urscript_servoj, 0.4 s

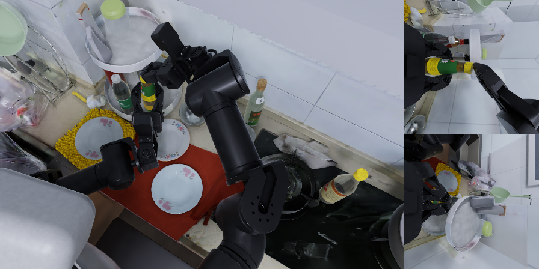R joints -84 -9 70 -65 -45 34 53, 539 195 288, -5 83 -56, 100 7 2, 0. L joints -14 14 -37 -103 13 12 75, 556 207 203, 81 58 7, 58 -81 -3, 42. Camera 175 -227 974, 37 22 -90, 52 -86 0
servoj([-1.4689, -0.1550, 1.2237, -1.1296, -0.7911, 0.5878, 0.9272]) # right
rq_move(255) # right
servoj([-0.2464, 0.2384, -0.6429, -1.7918, 0.2273, 0.2057, 1.3012]) # left
rq_move(139) # left

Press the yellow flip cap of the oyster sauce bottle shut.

servoj([-1.4525, -0.1433, 1.2415, -1.1216, -0.7855, 0.5874, 0.9229]) # right
servoj([-0.2424, 0.2424, -0.6449, -1.7979, 0.2326, 0.2092, 1.2932]) # left
rq_move(254) # left
